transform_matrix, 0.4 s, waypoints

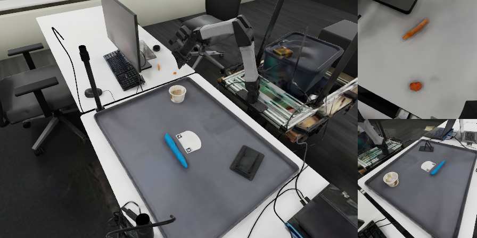R 214 -413 69, 25 -48 -84, -89 -45 -1, 43. Camera 861 540 799, -38 -57 -73, -84 54 2
matrix: 0.374 -0.894 0.247 0.214 -0.755 -0.448 -0.479 -0.413 0.539 -0.007 -0.842 0.069; gripper: 0.043

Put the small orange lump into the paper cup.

matrix: 0.385 -0.891 0.241 0.235 -0.751 -0.454 -0.479 -0.457 0.536 0.003 -0.844 0.005
